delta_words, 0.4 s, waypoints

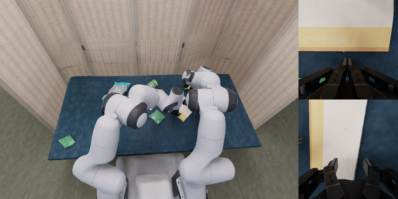R 332 1121 736, -23 94 -27, 55 35 76, 51. L 202 1129 628, 5 100 6, 73 0 -69, 1. Camera 1165, 1 83 56, 100 -2 0

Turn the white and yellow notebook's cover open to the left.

R left 1 down 10 near 1 tipaway 0 close 1 L right 5 down 13 away 2 tipright 1 close 1
